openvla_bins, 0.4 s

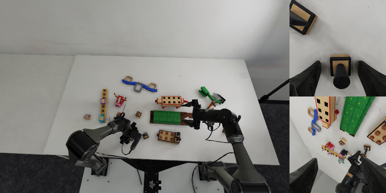R 207 86 819, -57 1 82, 9 99 5, 72. L -86 252 982, 11 53 84, -52 75 -40, 61. Camera 996, -1 -48 -88

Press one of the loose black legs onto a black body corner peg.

128 128 128 128 128 128 182 128 128 128 129 128 128 152
